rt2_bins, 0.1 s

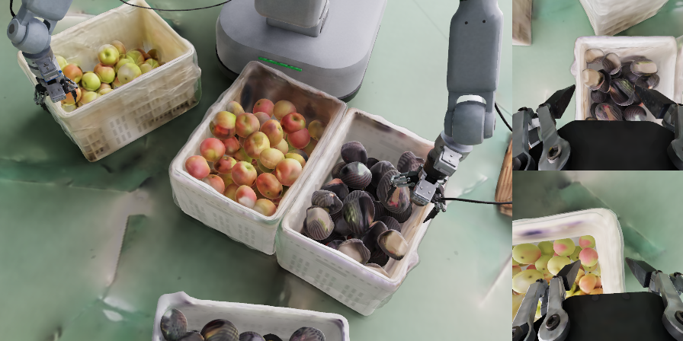R 491 -577 252, 4 0 -100, 79 -61 3, 84. L 563 485 401, 34 -12 -93, -20 -98 6, 101. Camera 1193 262 1496, -48 -13 -86, -33 94 4

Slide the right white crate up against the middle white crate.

0 133 129 129 128 126 129 46 128 128 128 128 128 128 1
